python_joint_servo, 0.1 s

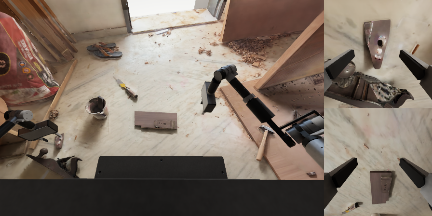R joints 144 -73 -138 -64 46 97 123, 598 -260 193, 0 0 -100, -100 5 0, 69. L joints -87 -51 101 -79 -42 73 -24, 439 698 70, -4 -3 -100, 39 -92 1, 74. Torso joints 38. Base. Camera 147 1 954, 51 -1 -86, 0 -100 1
right.servo_j([2.507, -1.273, -2.403, -1.112, 0.799, 1.686, 2.155])
right.gripper.move(0.069)
left.servo_j([-1.510, -0.883, 1.760, -1.376, -0.730, 1.280, -0.416])
left.gripper.move(0.074)
torso.move(0.038)
base.move(0.000, 0.000, 0.000)

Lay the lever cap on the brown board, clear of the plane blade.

right.gripper.move(0.067)
left.servo_j([-1.542, -0.921, 1.785, -1.269, -0.710, 1.214, -0.380])
